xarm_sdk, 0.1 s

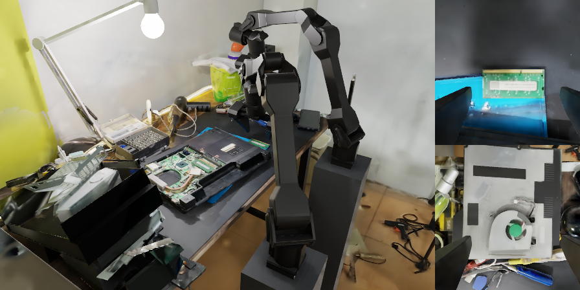R 365 -399 135, -5 -37 -93, -100 7 3, 79. L 266 -173 49, -2 -29 -96, -100 9 -1, 77. Camera -144 737 594, 45 -73 -51, -85 -53 0
right.set_servo_cartesian([365.0, -399.2, 134.9, 178.4, -21.6, -93.7])
right.set_gripper_position(781)
left.set_servo_cartesian([266.2, -173.3, 49.1, -179.5, -17.0, -95.2])
left.set_gripper_position(757)

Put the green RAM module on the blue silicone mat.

right.set_servo_cartesian([364.7, -399.1, 134.9, 178.3, -21.5, -93.6])
right.set_gripper_position(787)
left.set_servo_cartesian([257.5, -161.1, 89.3, -179.5, -17.0, -95.2])
left.set_gripper_position(775)
